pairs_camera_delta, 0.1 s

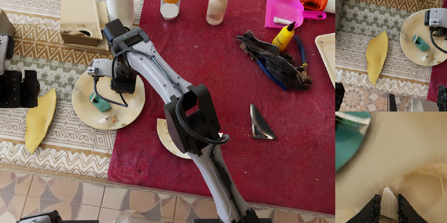R -144 -70 972, -30 39 87, 7 -90 43, 19. L -307 -48 639, -2 -11 99, 100 1 2, 92. Camera 903, 5 -37 -93

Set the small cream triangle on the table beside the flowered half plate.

R: position x=+3 y=-4 z=-15 rotation rx=+0.8 ry=-0.4 rz=+0.2 grip=-4 | L: position x=+17 y=-2 z=+37 rotation rx=-3.6 ry=-0.2 rz=-5.9 grip=-6
